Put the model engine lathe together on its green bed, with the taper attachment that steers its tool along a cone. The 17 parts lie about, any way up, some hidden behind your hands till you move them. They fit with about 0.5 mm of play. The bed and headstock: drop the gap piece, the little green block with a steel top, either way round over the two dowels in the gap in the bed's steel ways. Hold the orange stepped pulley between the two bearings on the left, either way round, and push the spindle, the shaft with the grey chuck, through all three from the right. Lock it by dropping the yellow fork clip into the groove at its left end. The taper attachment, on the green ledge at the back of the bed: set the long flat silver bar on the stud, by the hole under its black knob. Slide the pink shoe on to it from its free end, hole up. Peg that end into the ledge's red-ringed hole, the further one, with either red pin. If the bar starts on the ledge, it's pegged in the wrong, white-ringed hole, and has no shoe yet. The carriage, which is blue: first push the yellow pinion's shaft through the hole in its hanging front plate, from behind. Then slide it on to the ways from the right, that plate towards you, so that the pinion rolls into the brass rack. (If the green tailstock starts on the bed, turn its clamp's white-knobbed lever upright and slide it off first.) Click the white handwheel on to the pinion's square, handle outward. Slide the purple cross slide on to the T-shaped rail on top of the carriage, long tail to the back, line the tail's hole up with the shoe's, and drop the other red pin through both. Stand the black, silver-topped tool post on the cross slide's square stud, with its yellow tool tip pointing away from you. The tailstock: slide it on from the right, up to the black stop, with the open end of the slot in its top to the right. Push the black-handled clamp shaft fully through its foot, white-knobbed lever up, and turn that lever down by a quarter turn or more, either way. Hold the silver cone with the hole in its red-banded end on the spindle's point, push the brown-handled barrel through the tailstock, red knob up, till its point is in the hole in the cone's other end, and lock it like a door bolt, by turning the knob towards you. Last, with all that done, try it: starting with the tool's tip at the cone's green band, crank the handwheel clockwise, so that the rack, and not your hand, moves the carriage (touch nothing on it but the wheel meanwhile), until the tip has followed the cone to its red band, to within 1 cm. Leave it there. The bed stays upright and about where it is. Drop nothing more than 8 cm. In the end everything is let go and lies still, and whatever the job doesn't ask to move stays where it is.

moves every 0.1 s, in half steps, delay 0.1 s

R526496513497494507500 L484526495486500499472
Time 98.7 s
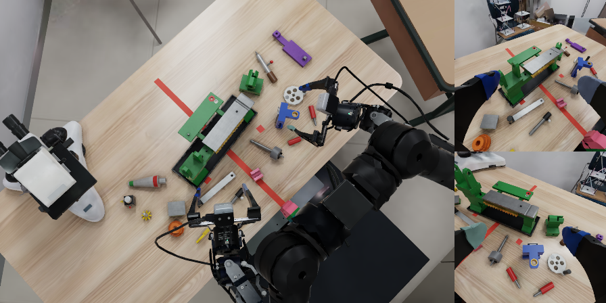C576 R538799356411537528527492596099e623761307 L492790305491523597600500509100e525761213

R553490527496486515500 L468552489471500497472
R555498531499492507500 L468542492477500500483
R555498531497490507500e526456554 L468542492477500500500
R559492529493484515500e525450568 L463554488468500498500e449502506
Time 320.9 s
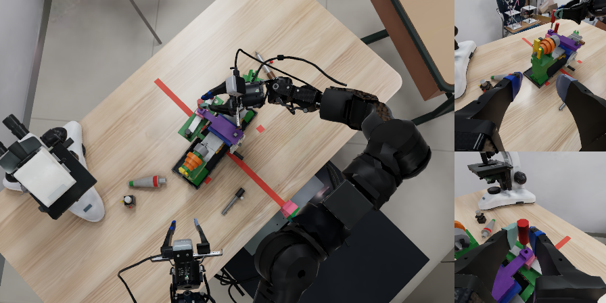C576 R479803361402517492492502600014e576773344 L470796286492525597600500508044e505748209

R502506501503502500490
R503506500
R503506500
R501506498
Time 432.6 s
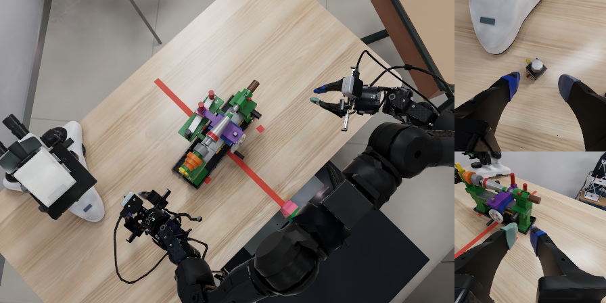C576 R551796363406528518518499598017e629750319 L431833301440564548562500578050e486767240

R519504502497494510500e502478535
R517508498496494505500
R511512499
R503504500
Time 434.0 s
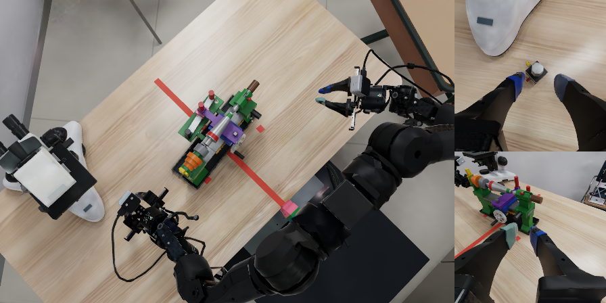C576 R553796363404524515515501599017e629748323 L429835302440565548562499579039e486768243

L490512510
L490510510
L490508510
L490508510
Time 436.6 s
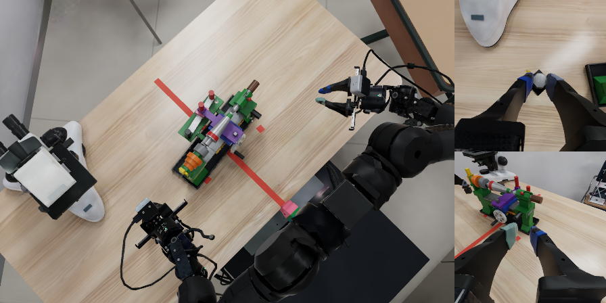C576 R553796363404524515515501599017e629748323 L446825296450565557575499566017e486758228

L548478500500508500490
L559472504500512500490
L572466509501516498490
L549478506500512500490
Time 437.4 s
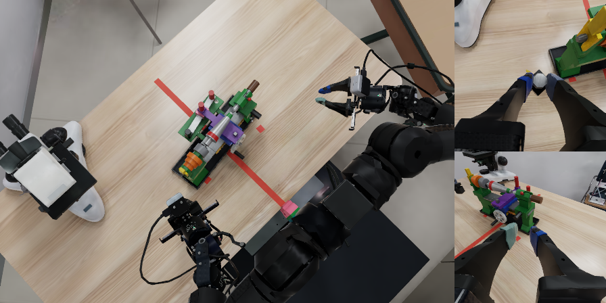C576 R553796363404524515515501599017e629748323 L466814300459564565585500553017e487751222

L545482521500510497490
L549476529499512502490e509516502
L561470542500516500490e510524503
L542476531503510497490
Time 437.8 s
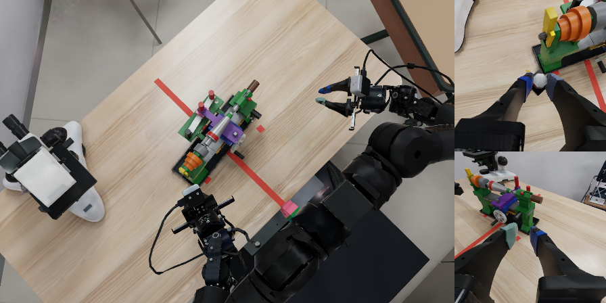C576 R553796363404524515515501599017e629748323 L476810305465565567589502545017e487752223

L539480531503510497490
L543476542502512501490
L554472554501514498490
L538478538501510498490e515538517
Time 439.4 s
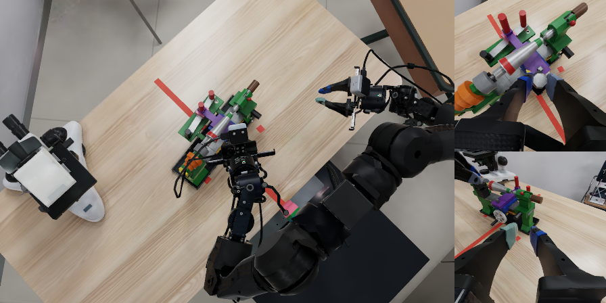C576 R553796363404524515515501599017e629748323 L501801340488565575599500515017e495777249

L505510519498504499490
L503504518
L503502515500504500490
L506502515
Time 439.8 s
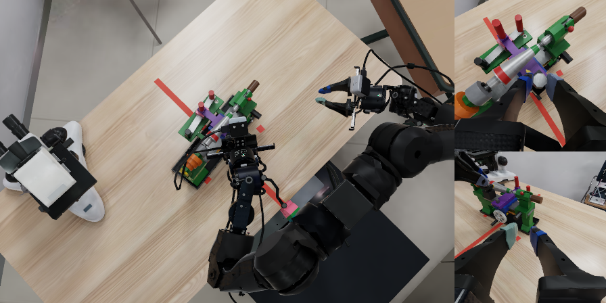C576 R553796363404524515515501599017e629748323 L502803343489566574599501514017e496778252

L506502515500504500490
L506504515
L501502511
L502500504
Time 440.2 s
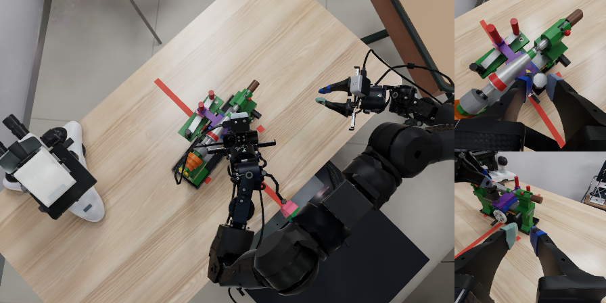C576 R553796363404524515515501599017e629748323 L502803345490566574599501512017e496778254

hold
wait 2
L496502502
L493502505502502501490
L492500504
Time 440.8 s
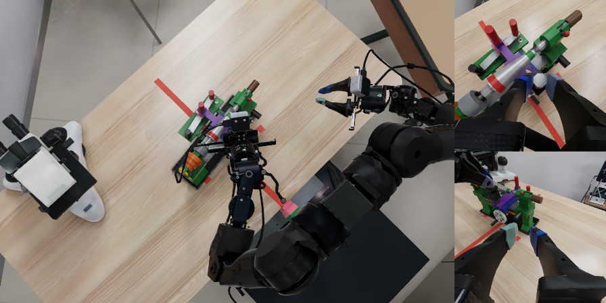C576 R553796363404524515515501599017e629748323 L502804346491566575599501511017e496778255

L493500502502500501490
L496500502
hold
hold
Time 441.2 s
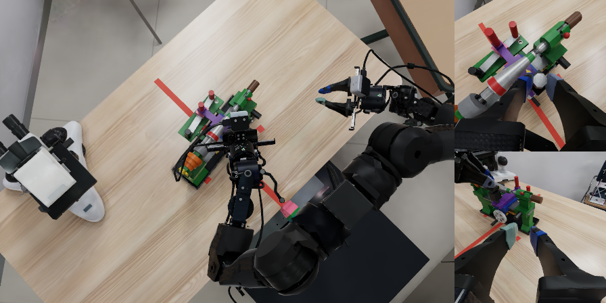C576 R553796363404524515515501599017e629748323 L502804346491565575599501511017e496778255

hold
L497502500
L496506499499498502490
L498506499
L498506499
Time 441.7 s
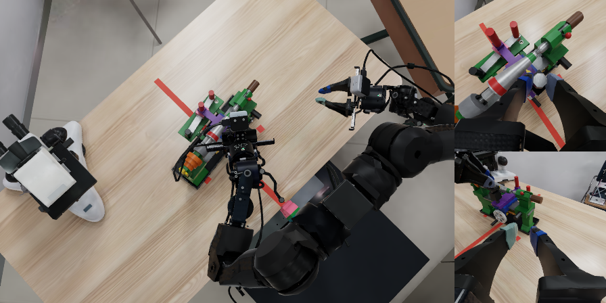C576 R553796363404524515515501599017e629748323 L501804347490565575599502511017e496778255

L500506497
L501504498
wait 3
L500502497501500498490
L501500498
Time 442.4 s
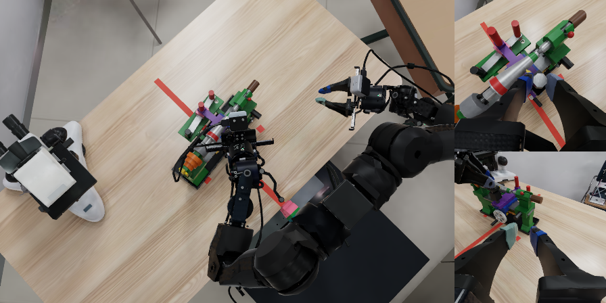C576 R553796363404524515515501599017e629748323 L501804347490565576599502512017e496778255

L503500497
L503500497503500497490
L504504498
L503508500
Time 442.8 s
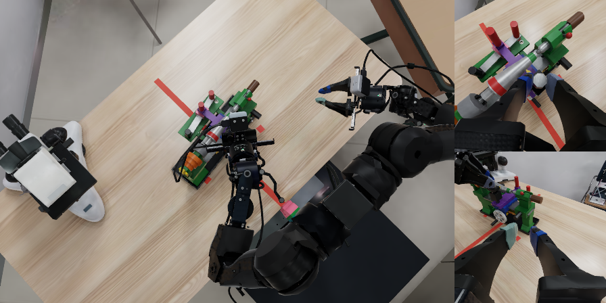C576 R553796363404524515515501599017e629748323 L502804347491564576599500512017e497778255

L502512501
L501514498498502499490
L501516498
L502516501
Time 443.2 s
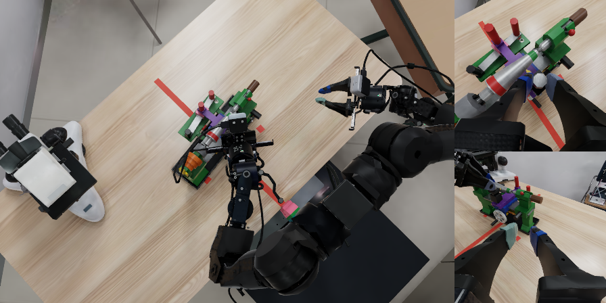C576 R553796363404524515515501599017e629748323 L501807346491565576599500511017e497779254

L502514501
L503508500
L503502500
hold
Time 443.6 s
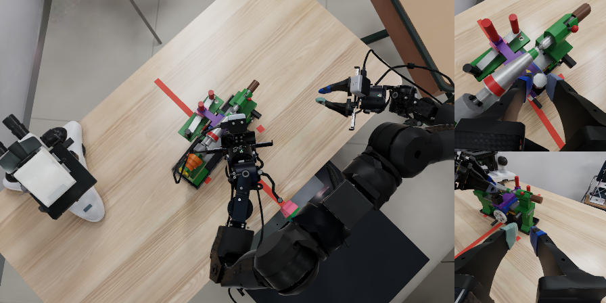C576 R553796363404524515515501599017e629748323 L501808347491565576599500512017e497779254

hold
hold
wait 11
R482520488490504497528 L500500500500500500518
R462538474480508497528 L499498502500500500518
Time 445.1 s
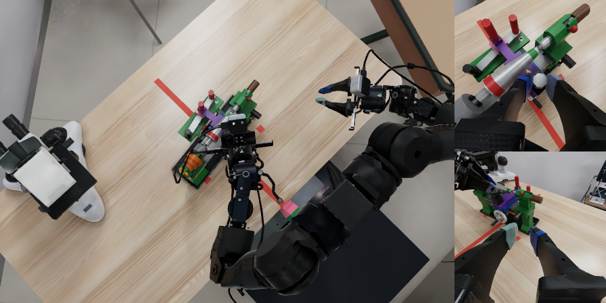C576 R553797363404525515516502599023e629748323 L501808347491564576599500511018e497779254

R457534471479508501516 L499498502500500500514
R453530472479508501500e486530502 L499496502
R450536473477510500500e482534501 L499496502
R453532470480506499500 L499496502
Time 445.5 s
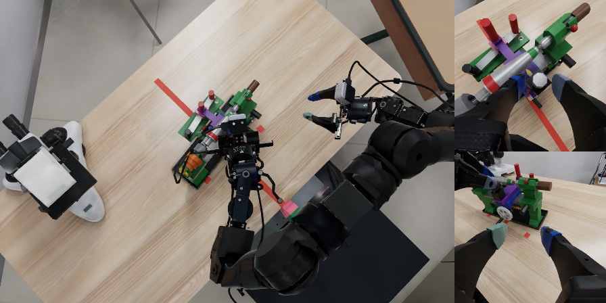C576 R545807357406531516522518596045e626755322 L501809346491565576599500511033e497779254

R451532471479508501500 L499486489
R449536471477510500500 L502476476
R453534472477510500500 L503474474
R455536476477510500500 L495478468
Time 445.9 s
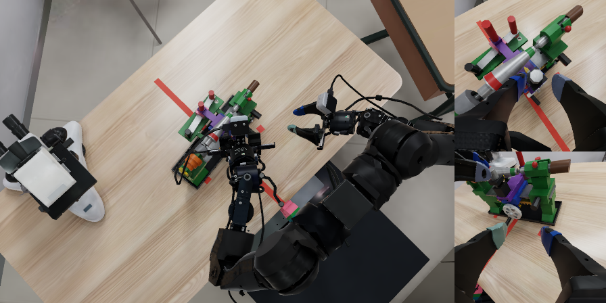C576 R537814351408535516527529592045e622761320 L503805344492564576599500510033e497778252

R452542474476510498500 L493478461504500501500
R456536475478510498500 L490482464
R458530476481510498500 L482488455508500499500
R459534477481510498500 L467488445516500500500
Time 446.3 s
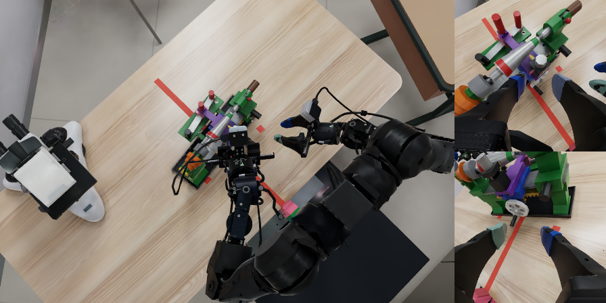C576 R528822346410541516534542584045e615770317 L501801337493561579600499510033e495774242

R457536473478508498500 L457496432513500503500
R468524482484506500500 L474498453509500502500
R467524484484506500500 L474496453509500502500
R463532478481508498500 L471492446513502500500
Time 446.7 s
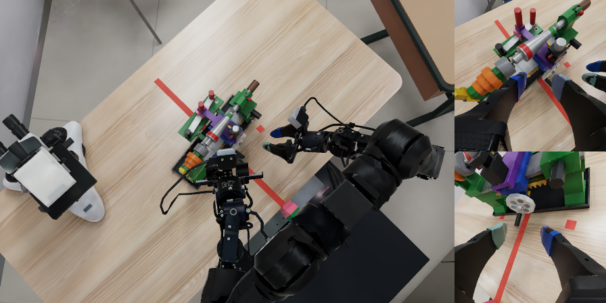C576 R522828342411544515538551577045e609775314 L495800326493553584600499510033e493765229

R456536472478510498500 L459496433513500503500
R467524481484506500500 L472498455509500502500
R468526482486506499500 L472502452506500502500
R463532478483508496500 L467496445512502502500
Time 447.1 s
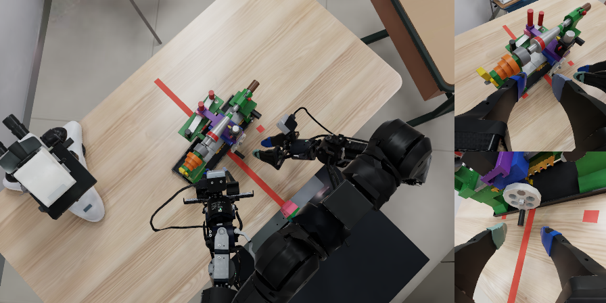C576 R516835338413547515543558569045e602779312 L488798316493545589600498509033e492754220

R455536469477508497500 L457500432510502503500e491432472
R465522480484506500500 L471502453506500502500e498458483
R482508493494504501500 L472504452507500501500
R496500499 L468496444513502500500
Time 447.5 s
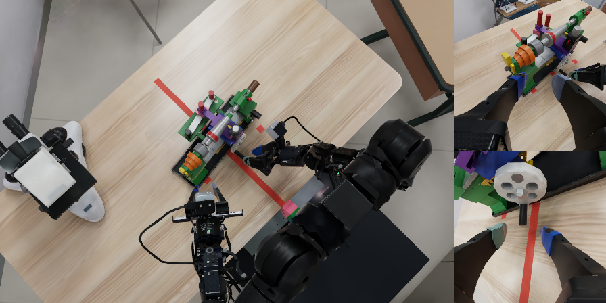C576 R510839333414550513546564561045e596781310 L482797306493537593600499508033e490744216

L459502433509500502500
L471504453
L477504461504500501500
L479498465509502502500
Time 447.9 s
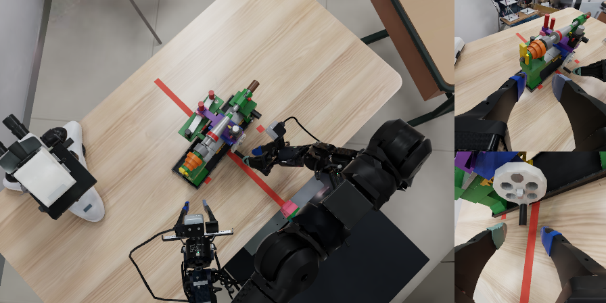C576 R510839334414550513546564561045e596781310 L476797296493531595600499508033e488737216

L479500465506500502500
L483500473
L488500477502500501500
L488500483504502501500
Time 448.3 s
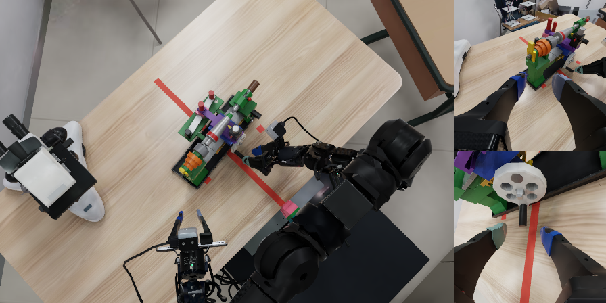C576 R510839334414550513547564561045e596781310 L473797291492527596600499508033e487736217

L491502485
L490500487
L492496488503500503500
L493498487
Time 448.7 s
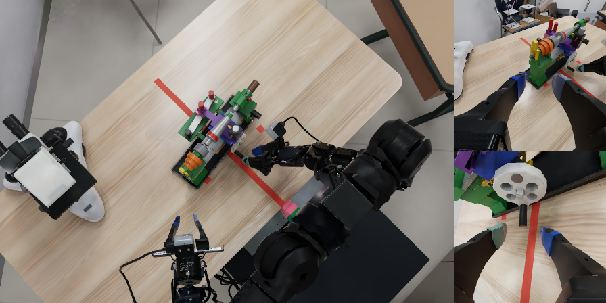C576 R510839334414550513547564561045e596781310 L471797288493525597600500507033e487736217

L494500488
L497502495
Le505504497
hold
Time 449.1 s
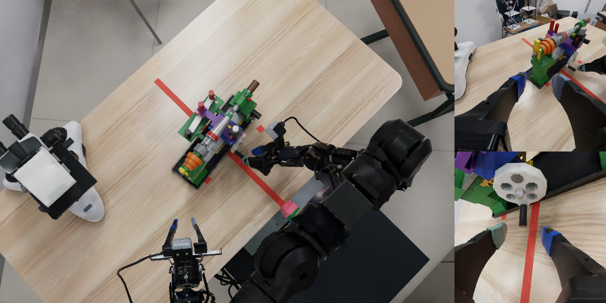C576 R510839334414550513547564561045e596781310 L470796287493525597600500507033e487735217

hold
hold
hold
R489506501500500500494
R480510502500500500494
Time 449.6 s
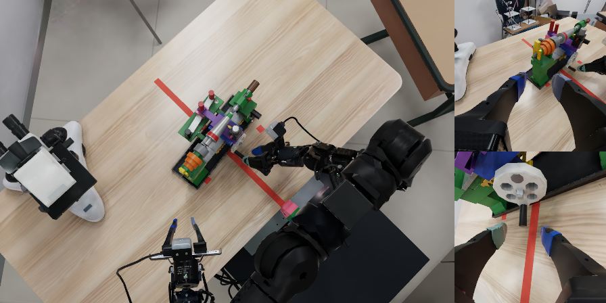C576 R510840334414550513547565560044e595781310 L470796287493524597600500507033e487736217

R476510501500500500487
R482506501500500500487
R484508500500498500489
R486508502501498498495
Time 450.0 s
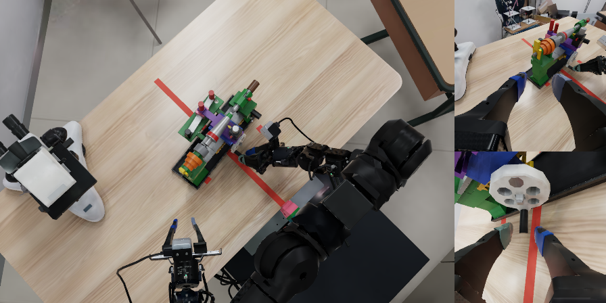C576 R506841334414550514547565559026e591782311 L470796287493524597600500507033e487736217

R486508502
R486508499
R490508500
R496504499502498501494
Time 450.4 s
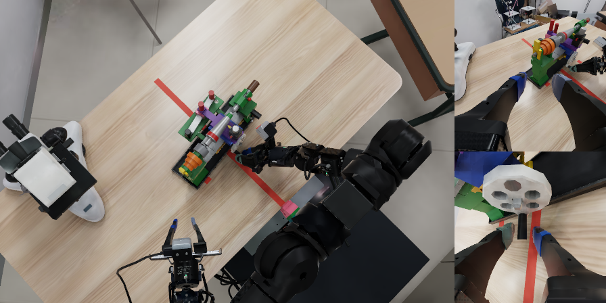C576 R504843334415550514548565559025e589783311 L470796287493524597600500507033e487736217

R498500499502498501494
R501502498500498500488
R500502497501498498489
R501502498501498498491
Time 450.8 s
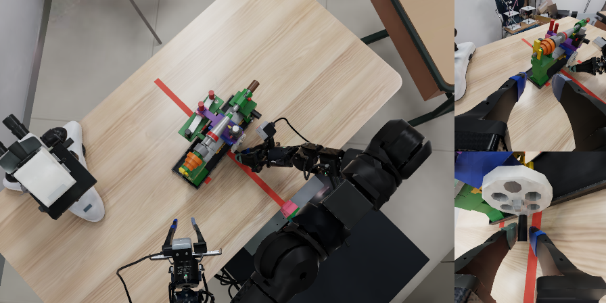C576 R504843335414549514547565560011e588783311 L470796287493524597600500507033e487736217

hold
hold
hold
R500500500500500500504
hold
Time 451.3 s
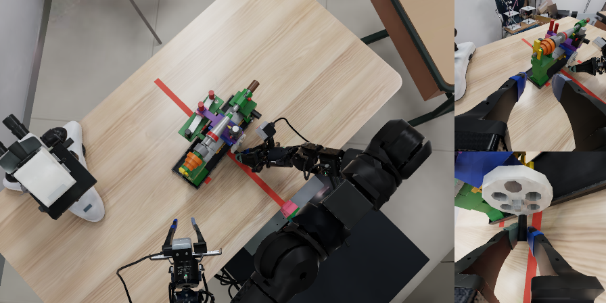C576 R503843334414549514547565560010e588783312 L470796287493524597600500507033e487736217

hold
hold
R508506509
R517512521
R523512532
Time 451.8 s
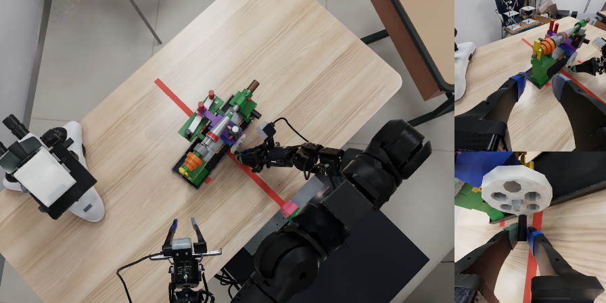C576 R504843335414549513546565560010e588783312 L470796287493524597600500507033e487736217

R525512536
R525504536
R525500536
R525494536
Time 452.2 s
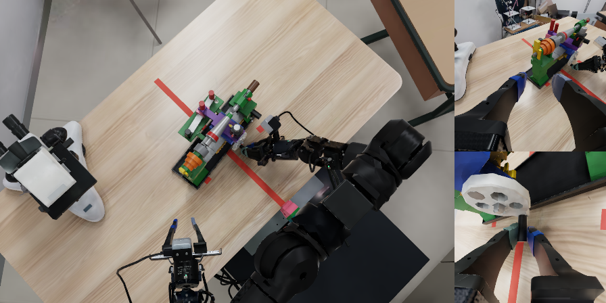C576 R508844340414549512546565561010e590783315 L470796287493524597600500507033e487736217

R523490532
R515492523
R515488520
R517482521
